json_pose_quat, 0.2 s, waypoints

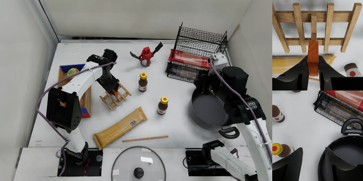R 263 -227 294, 85 25 -46, 28 -96 -1, 36. L 312 156 111, 14 -3 -99, 66 -74 11, 14. Camera -155 46 951, 49 -1 -87, 0 -100 1
{"right": {"position": [0.263, -0.227, 0.294], "rotation": [0.078, -0.847, -0.119, -0.513], "gripper": 0.036}, "left": {"position": [0.312, 0.156, 0.111], "rotation": [0.037, 0.931, 0.359, 0.061], "gripper": 0.014}}

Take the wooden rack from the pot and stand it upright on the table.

{"right": {"position": [0.270, -0.226, 0.303], "rotation": [0.073, -0.836, -0.113, -0.531]}, "left": {"position": [0.303, 0.165, 0.108], "rotation": [-0.002, 0.922, 0.387, 0.002], "gripper": 0.000}}
